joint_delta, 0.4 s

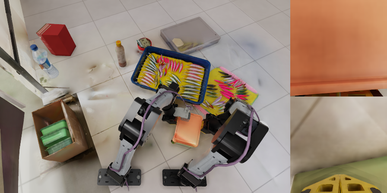R joints -38 110 66 -65 -19 68, 231 -261 33, -5 45 -89, -94 28 20, 0. L joints -33 122 82 -53 31 72, 268 -126 30, -31 -41 -86, -94 29 20, 0. Camera -4 33 854, 46 0 -89, 1 -100 0

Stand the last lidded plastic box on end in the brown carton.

R495370499434409454500 L470370487575481471500
